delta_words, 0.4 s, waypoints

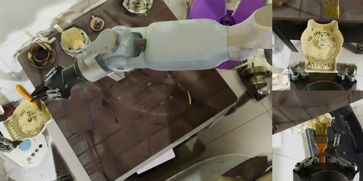R -268 1089 296, -80 54 -25, 19 -16 -97, 13. L -356 1249 241, 36 90 23, 57 -1 -82, 81. Camera 1208, 0 96 28, 100 0 0

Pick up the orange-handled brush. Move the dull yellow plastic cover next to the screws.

R right 42 away 2 tipnear 12 cw 7 tipright 11 close 13 L left 6 up 56 near 1 tipaway 0 close 40
